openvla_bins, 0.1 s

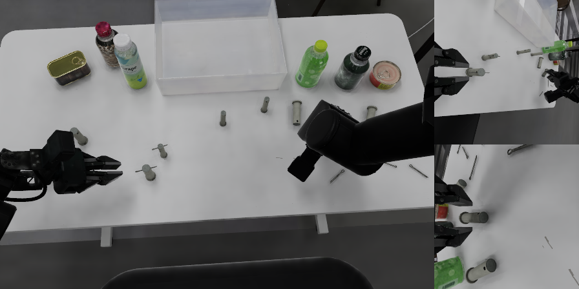R 294 -51 892, 35 -11 93, -78 -58 22, 36. L -229 57 777, 74 4 67, 28 89 -36, 16. Camera 846, 0 -38 -93

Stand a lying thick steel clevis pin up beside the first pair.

128 128 131 128 128 128 77 128 128 128 128 128 128 40
